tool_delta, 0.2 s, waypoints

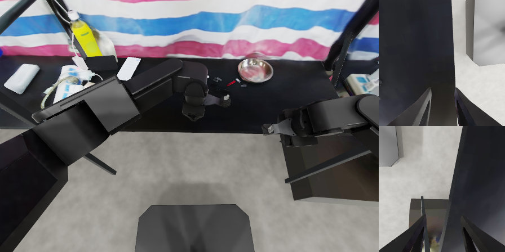R 289 470 242, -3 96 27, -11 -27 96, 46. L 16 491 324, 0 100 0, -13 0 -99, 32. Base. Camera 556, 0 87 50, 100 0 0

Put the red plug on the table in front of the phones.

R500500500500500500501 L500500500500500500501 B510499501
